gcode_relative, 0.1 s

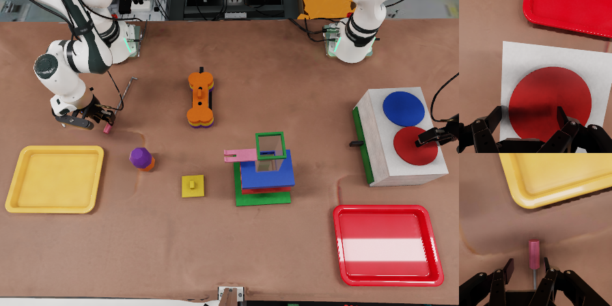R 375 -494 64, -1 1 -100, -23 -97 -1, 54. L 505 661 160, 2 -15 -99, 13 -98 15, 88. Camera 874 25 1039, -35 -3 -93, -1 100 -2

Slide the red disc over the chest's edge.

T1 G91 G1 X0.0 Y0.0 Z0.0 A0.0 B0.0 C0.0 S54.8
